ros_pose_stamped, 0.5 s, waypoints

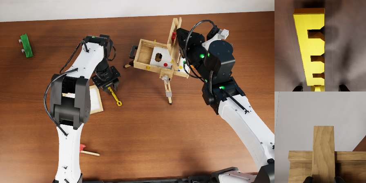R 452 -124 297, 91 37 -18, -7 -29 -95, 18. L 385 121 14, -31 -17 -94, 50 -87 0, 28. Camera 27 32 896, 37 -2 -93, -5 -100 0
right_pose: {position: {x: 0.4524, y: -0.1236, z: 0.2965}, orientation: {x: -0.685, y: 0.346, z: -0.420, w: 0.484}}
right_gripper: {position: 0.0175}
left_pose: {position: {x: 0.3847, y: 0.1208, z: 0.0141}, orientation: {x: 0.950, y: 0.254, z: -0.174, w: 0.045}}
left_gripper: {position: 0.0281}

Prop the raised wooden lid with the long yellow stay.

right_pose: {position: {x: 0.4525, y: -0.1238, z: 0.2965}, orientation: {x: -0.685, y: 0.346, z: -0.421, w: 0.483}}
right_gripper: {position: 0.0000}
left_pose: {position: {x: 0.3801, y: 0.1192, z: 0.0151}, orientation: {x: 0.952, y: 0.252, z: -0.171, w: 0.042}}
left_gripper: {position: 0.0278}
